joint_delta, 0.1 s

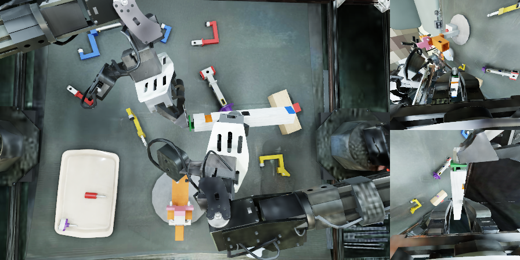R joints 13 14 -6 -38 105 13, 44 -101 226, 67 -20 -71, 74 7 67, 24. L joints 27 16 -6 -51 82 -158, 47 -3 226, -68 -34 -65, 67 6 -74, 13. Camera -3 -2 699, 7 -5 -100, 0 -100 5

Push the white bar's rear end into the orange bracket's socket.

R500500500500501499476 L498504492498496492487
